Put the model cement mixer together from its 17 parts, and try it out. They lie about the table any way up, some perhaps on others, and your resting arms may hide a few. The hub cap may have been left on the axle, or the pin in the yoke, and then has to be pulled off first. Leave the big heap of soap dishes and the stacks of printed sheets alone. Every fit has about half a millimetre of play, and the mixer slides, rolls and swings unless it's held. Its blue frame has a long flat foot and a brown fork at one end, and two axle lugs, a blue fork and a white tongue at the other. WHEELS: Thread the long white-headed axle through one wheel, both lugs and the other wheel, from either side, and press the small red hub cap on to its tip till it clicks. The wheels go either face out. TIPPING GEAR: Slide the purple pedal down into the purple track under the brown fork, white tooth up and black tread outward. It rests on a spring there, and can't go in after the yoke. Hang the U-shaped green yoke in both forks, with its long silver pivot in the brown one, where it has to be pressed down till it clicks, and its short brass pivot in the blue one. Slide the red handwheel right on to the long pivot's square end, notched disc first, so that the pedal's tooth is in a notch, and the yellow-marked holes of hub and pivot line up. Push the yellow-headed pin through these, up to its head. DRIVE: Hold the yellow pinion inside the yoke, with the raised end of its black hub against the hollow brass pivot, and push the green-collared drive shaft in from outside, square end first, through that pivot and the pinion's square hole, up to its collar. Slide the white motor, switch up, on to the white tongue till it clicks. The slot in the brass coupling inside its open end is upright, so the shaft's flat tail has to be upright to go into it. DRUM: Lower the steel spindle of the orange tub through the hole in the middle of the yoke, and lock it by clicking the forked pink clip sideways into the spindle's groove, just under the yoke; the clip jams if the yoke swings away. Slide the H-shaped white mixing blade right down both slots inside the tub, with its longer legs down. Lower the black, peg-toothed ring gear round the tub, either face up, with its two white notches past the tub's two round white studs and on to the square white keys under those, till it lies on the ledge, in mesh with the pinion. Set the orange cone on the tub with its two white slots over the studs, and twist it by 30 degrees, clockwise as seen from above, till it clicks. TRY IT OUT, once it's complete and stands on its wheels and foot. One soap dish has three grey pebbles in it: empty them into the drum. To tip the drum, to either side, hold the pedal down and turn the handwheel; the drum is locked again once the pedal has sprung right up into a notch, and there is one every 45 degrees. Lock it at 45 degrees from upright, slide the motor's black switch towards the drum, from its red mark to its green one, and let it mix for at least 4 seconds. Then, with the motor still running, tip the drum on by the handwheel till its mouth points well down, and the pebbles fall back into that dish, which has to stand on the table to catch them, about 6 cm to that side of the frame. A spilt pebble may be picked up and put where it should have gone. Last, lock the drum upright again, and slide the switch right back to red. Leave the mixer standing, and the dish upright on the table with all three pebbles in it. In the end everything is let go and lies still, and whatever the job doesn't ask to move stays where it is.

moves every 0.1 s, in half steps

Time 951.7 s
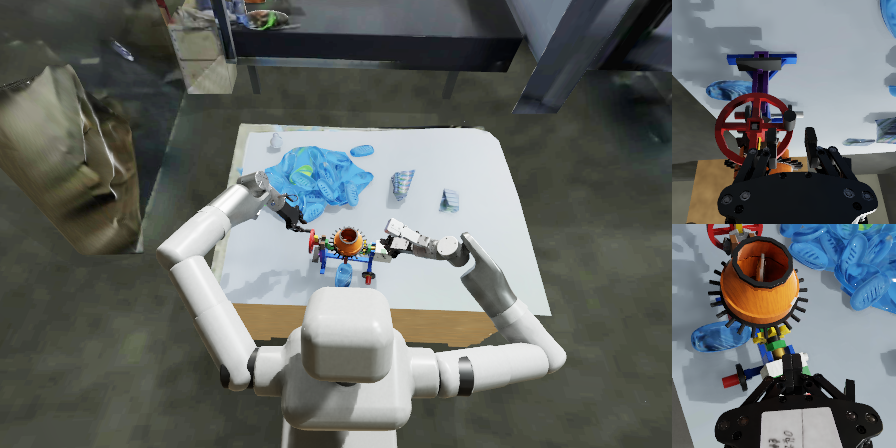C560 R533761380436562545539476589000e622735287 L468774403550587493514500599026e407694337

R435510467515468481500
R438512469516470480500
R441514469515472478500
R441514472515472478500
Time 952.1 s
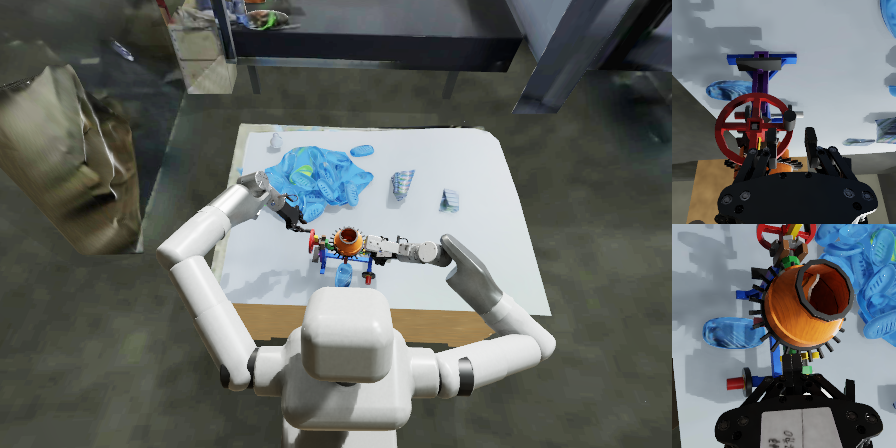C560 R522764374437567539516462591000e619737295 L468774403550587493514500599026e407694337

R443516473518472478500
R445518473519474477500
R447518475518476475500
R448518479518476475500
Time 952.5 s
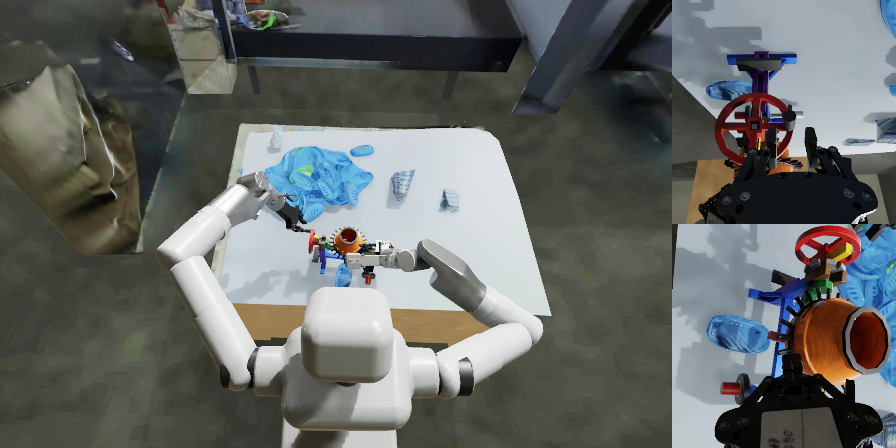C560 R512769370443573538492450586000e615738303 L468774403550587493514500599026e407694337

R450518480519476477500
R453520483521478475500
R454522484521478475500
R454522487522478477500
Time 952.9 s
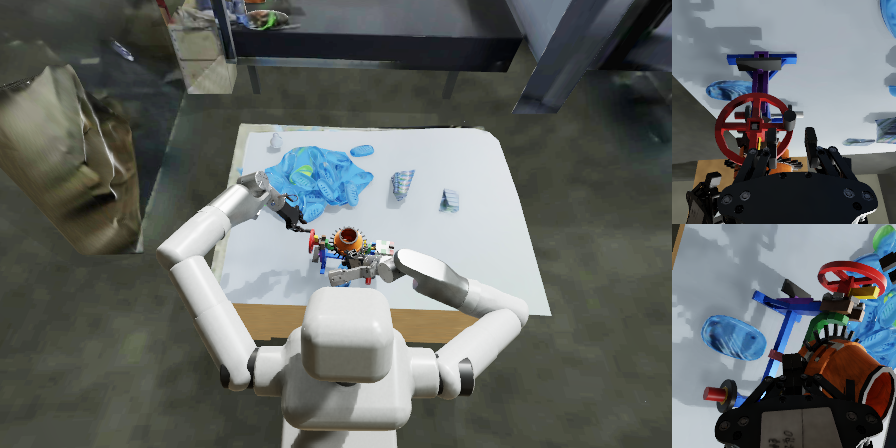C560 R503773367450576541471441575000e609737314 L468774403550587493514500599026e407694337

R459524491523480475500
R460526493522482474500
R460526495523482475500e455492551
R463526501523482475500e452490548
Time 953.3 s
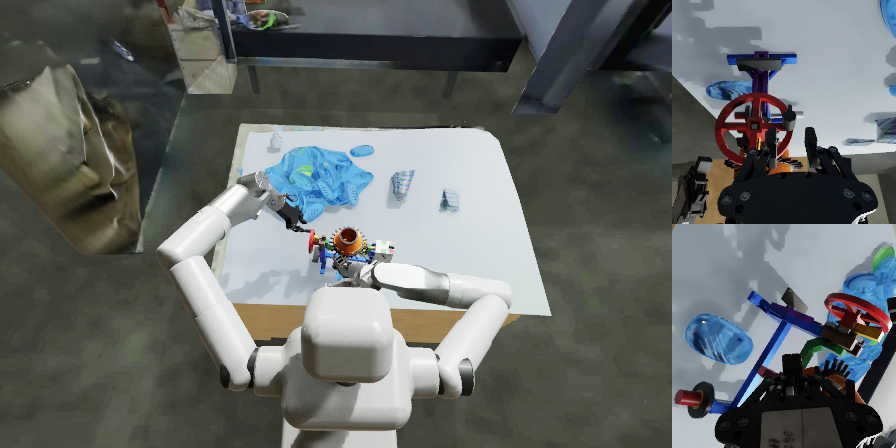C560 R496778367458577549451436559000e601735323 L468774403550587493514500599026e407694337

R465528502523484475500
R468528508525484474500
R469530509525484474500
R472530515526486475500
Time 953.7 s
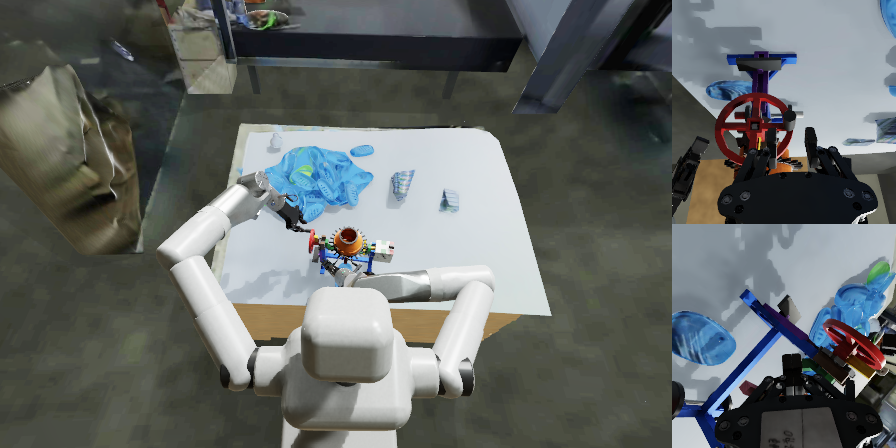C560 R489783369466574559434437541000e591731332 L468774403550587493514500599026e407694337

R472530518526486475500
R477532522528486474500e435466540
R475532526528488474500e432466537
R478532532528488474500
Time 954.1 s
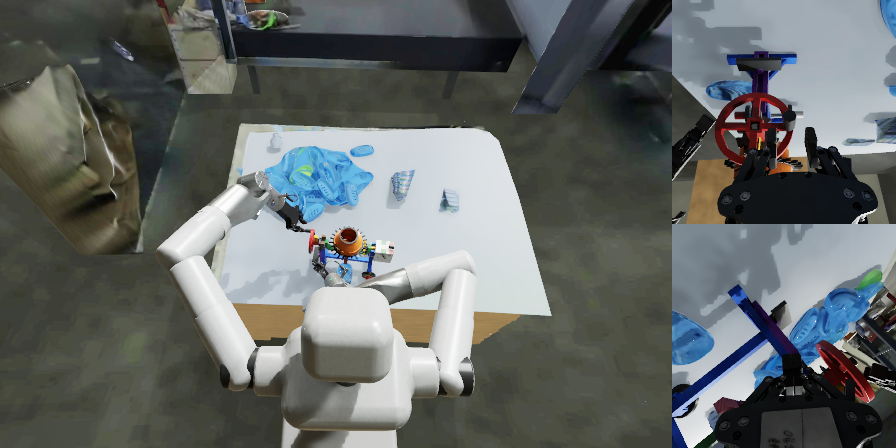C560 R484789374473567569421443523000e578727339 L468774403550587493514500599026e407694337

R480532533529488475500
R481534540526490478500
R484534540519492482500
R490526534514494488500
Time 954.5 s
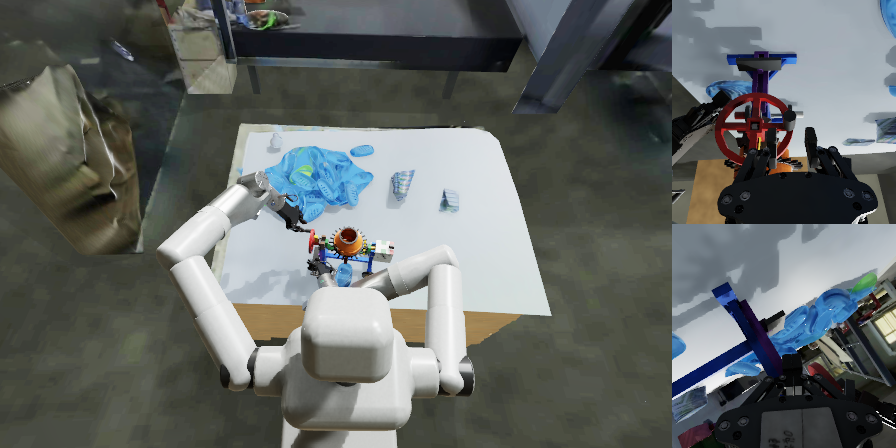C560 R481795381476558578413452509000e568726342 L468774403550587493514500599026e407694337

R492522526505498494500
R492520523
R494516521
R496514519
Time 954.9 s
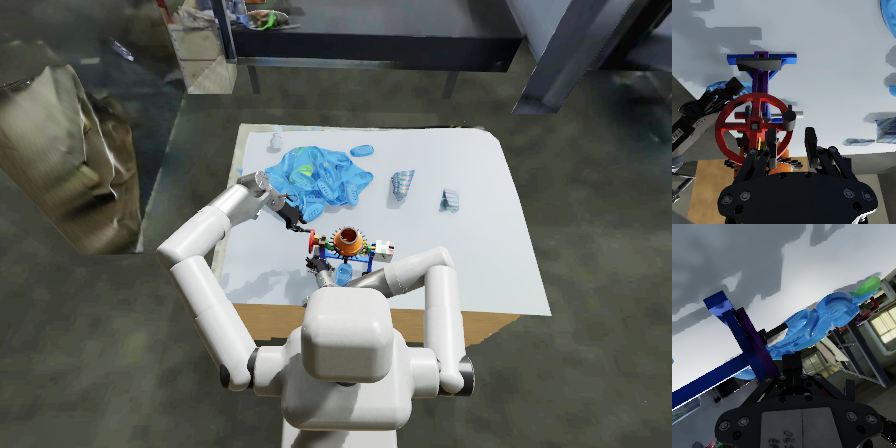C560 R479799386477557579412453508000e566728342 L468774403550587493514500599026e407694337

R498510514
R498508511
R496508510
R496510510
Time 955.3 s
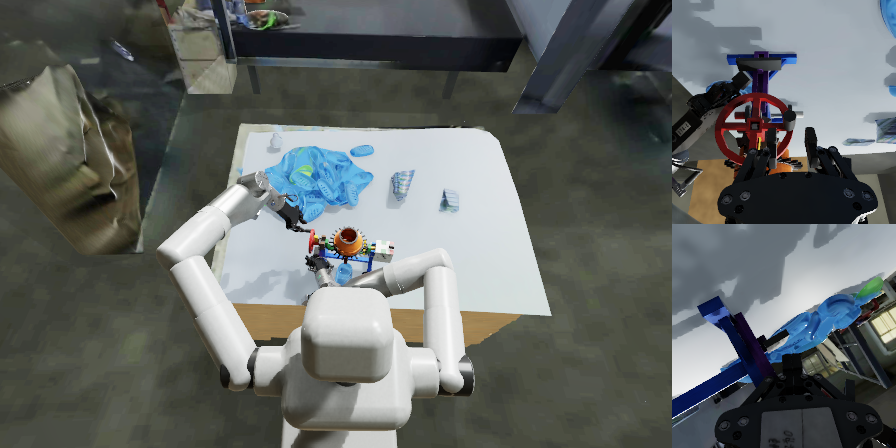C560 R479801388477557579412453508000e565729342 L468774403550587493514500599026e407694337

R498508511
R497506509
R499502504e504512496
Re504512496
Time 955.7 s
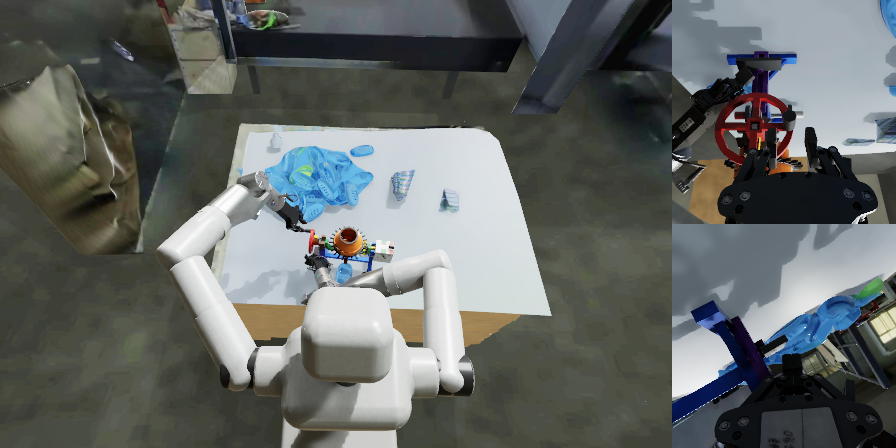C560 R478801389476557579412453507000e565731342 L468774403550587493514500599026e407694337

hold
hold
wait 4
L507512498
L513522498
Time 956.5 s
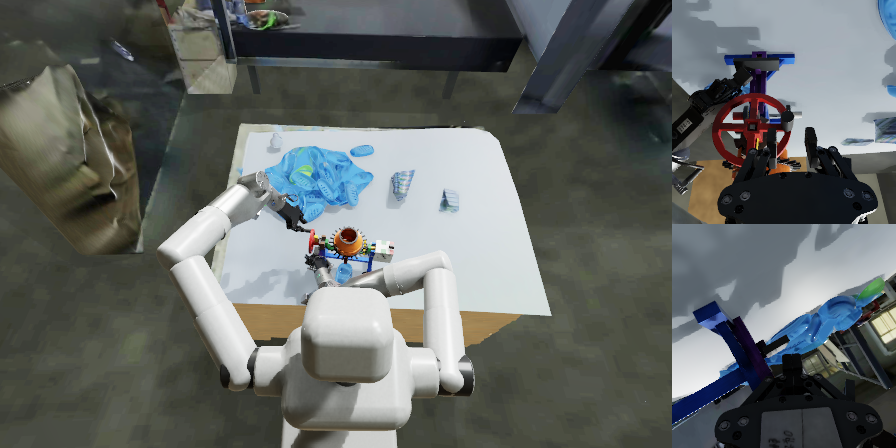C560 R478802389477557579412453508000e566731341 L469775403550587494514499599026e407694337

L514528494
L511524494
L510518495
L508516497
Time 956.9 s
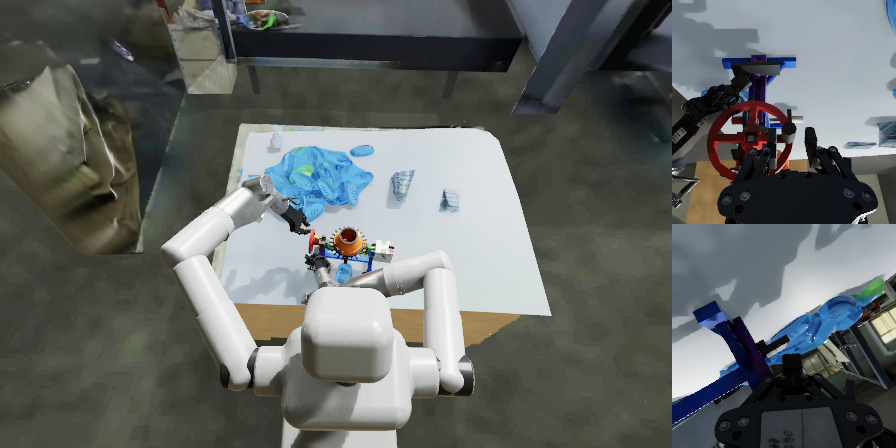C560 R478802389477557579412453508000e566731341 L471779403550587493514500599026e408696338

L506512497
L506512497
L506512497
L506510497499500499493
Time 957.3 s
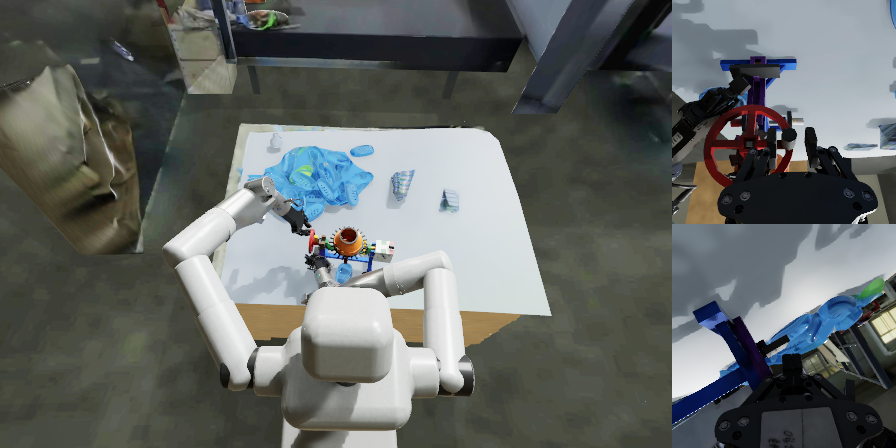C560 R478802389477557579412453508000e566731341 L472781403550587493514500599025e409697339

L503508497499500499493
L501506499499500499489
L501504499500500500493
L503502497500500500488
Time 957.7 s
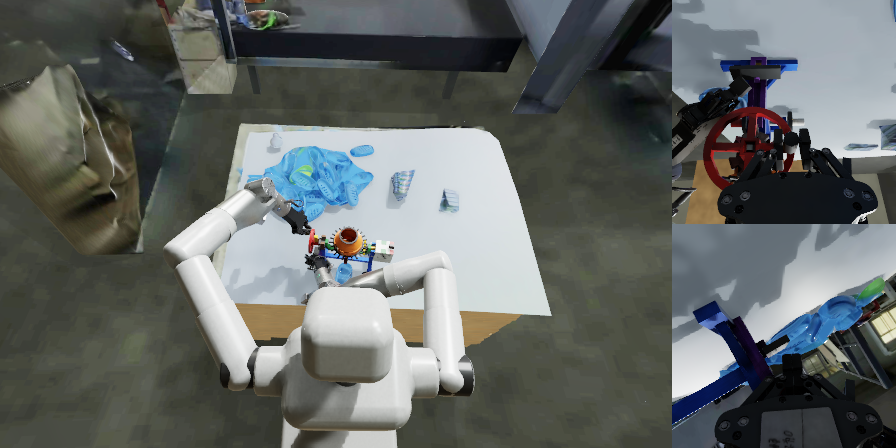C560 R478802389477557579412453508000e566731341 L472782403550586493514500599014e409697339

L501502499500502500491
L500500500500502500493
L500502500500500500494
L500502500500500500494
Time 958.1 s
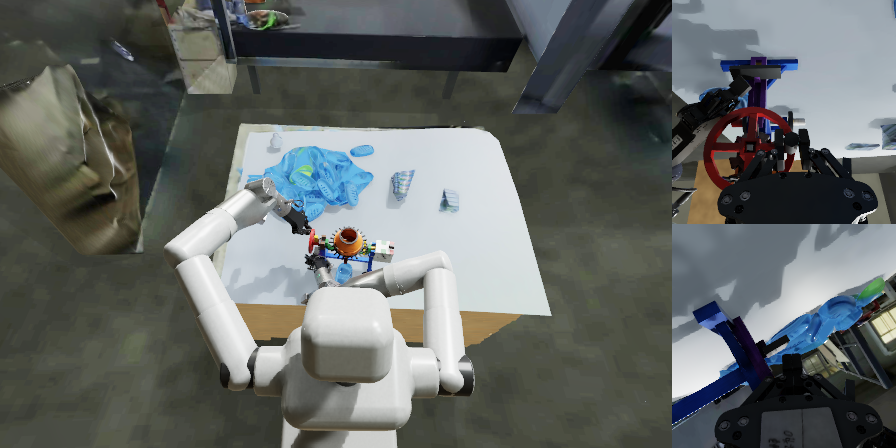C560 R478802389477557579412453508000e566732341 L473782403550586493515500599013e409697339

hold
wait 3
R500506500
R499512501501498499500
R499516499
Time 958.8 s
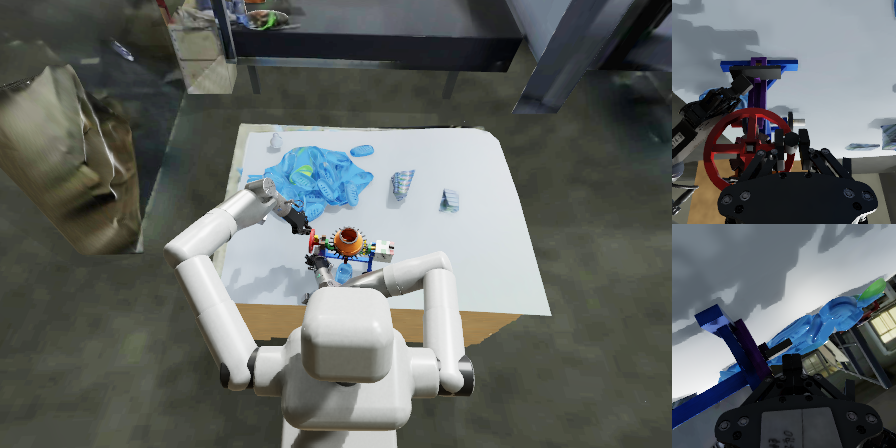C560 R478803390477557579412454507000e566732341 L473782403550586493515500599013e409697339

R499516499
R497512497
R498514496
R498516496
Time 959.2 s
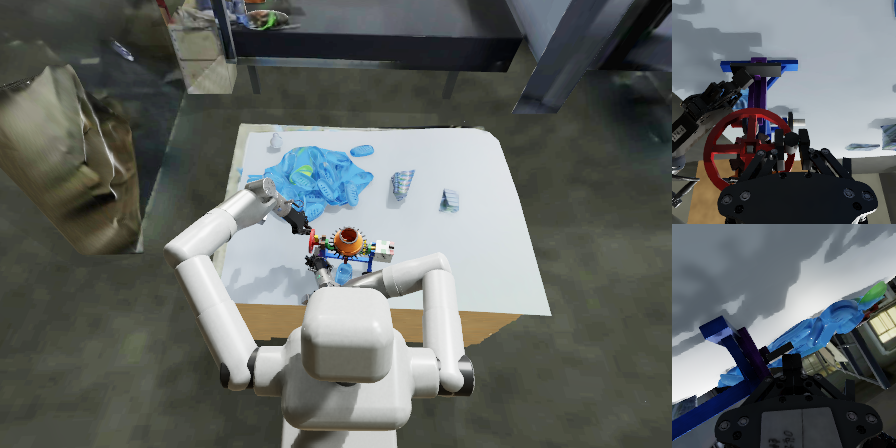C560 R478805390476556579412454507000e565734341 L473782403550586493515500599013e409697339

R500514497
R500510497e503514494
R501506496e503512494
R501506496
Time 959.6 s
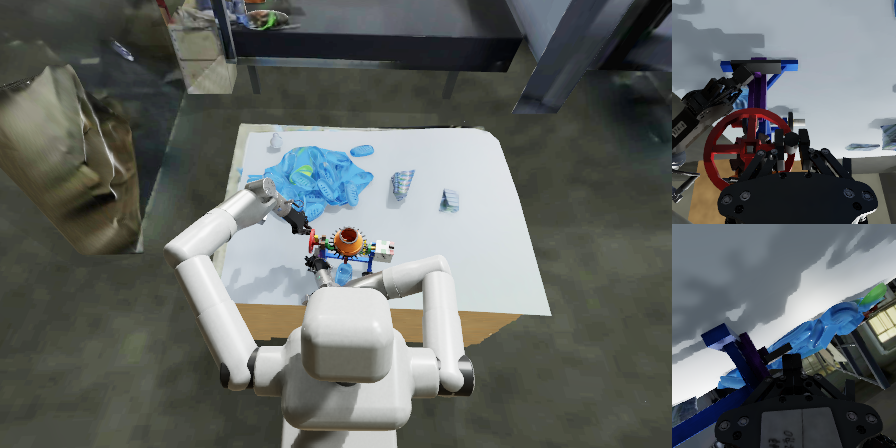C560 R478806390476556579412453506000e566735340 L473782403550586493515500599013e409697339

R501504496
R501504496
R501504496
R501504496
R501504496
R500504497
R501504499
R501504499
R501504499
R501504499
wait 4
L500492497
L500484497
L498480496
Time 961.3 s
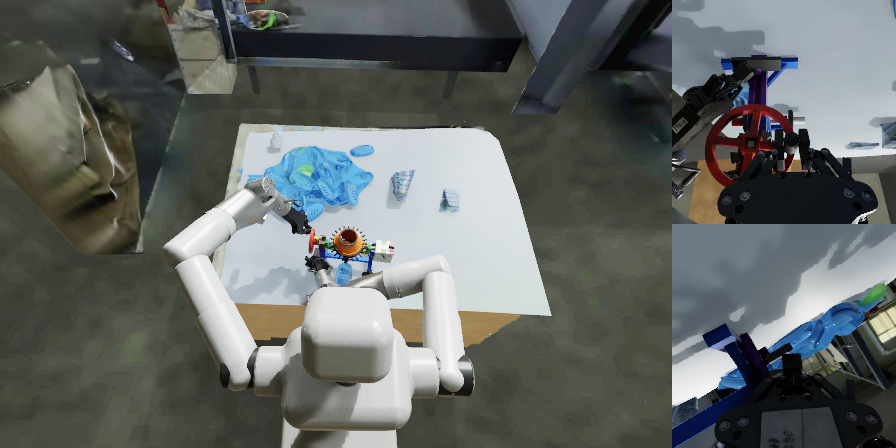C560 R478806390476556579412453507000e566735340 L473780402550586493515500599013e408697339

L500480494
L498482493
L498482490
L498482487
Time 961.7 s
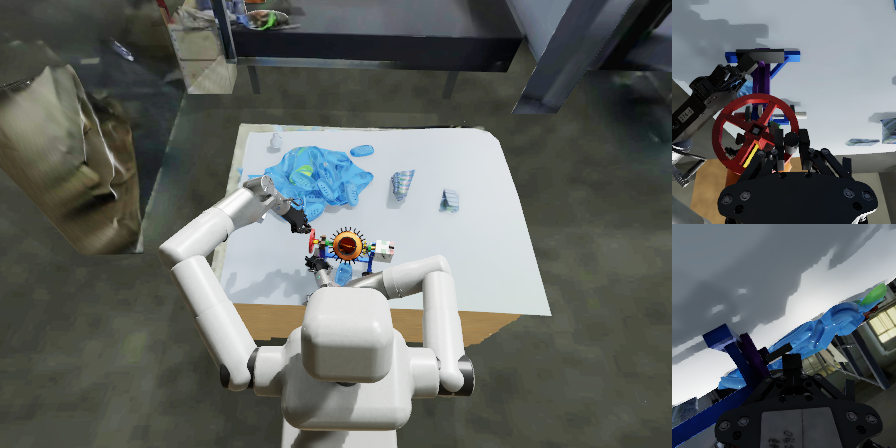C560 R478806390476556579412453507000e566735340 L472777401550586493515499599013e407695338

L498484487
R501496499 L498490493
R501488499e506504497 L500496497
R501488499e506504497
